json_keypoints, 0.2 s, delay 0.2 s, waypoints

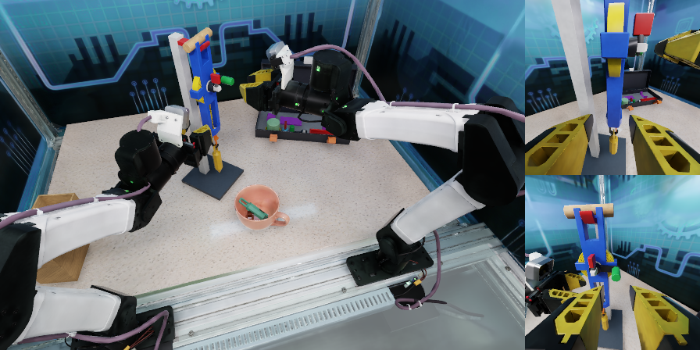R 352 -51 331, 63 77 0, 77 -63 0, 35. L 331 80 254, 80 -60 -1, -60 -80 0, 46. Camera -225 73 694, 64 -17 -75, -26 -96 0
{"right": {"points": [276.2, -143.9, 331.6, 331.1, -33.6, 331.3, 373.7, -68.7, 331.2]}, "left": {"points": [235.2, 152.4, 256.0, 311.2, 53.9, 254.3, 351.0, 106.8, 254.5]}}

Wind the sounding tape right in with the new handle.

{"right": {"points": [275.8, -143.5, 330.9, 330.8, -33.4, 330.9, 373.0, -68.1, 330.9]}, "left": {"points": [257.6, 140.6, 258.1, 327.9, 37.9, 258.1, 370.4, 88.1, 258.7]}}
